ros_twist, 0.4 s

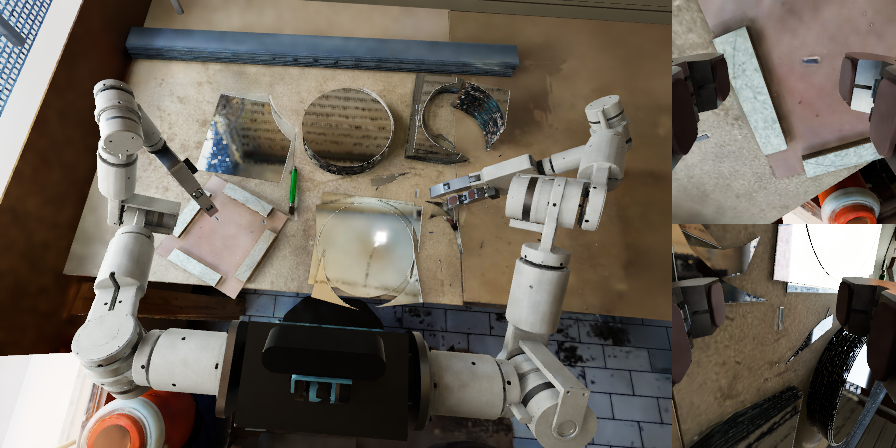R 517 -323 64, -8 73 -68, -3 68 73, 101. L 438 435 91, -7 -2 -100, -68 -73 6, 102. Camera 68 -9 1088, 31 2 -95, 8 -100 1

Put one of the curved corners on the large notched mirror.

right_twist: {linear: {x: -0.002, y: 0.001, z: -0.008}, angular: {x: 0.00, y: 0.00, z: 0.00}}
right_gripper: {position: 0.075}
left_twist: {linear: {x: 0.000, y: 0.000, z: 0.000}, angular: {x: 0.00, y: 0.00, z: 0.00}}
left_gripper: {position: 0.102}
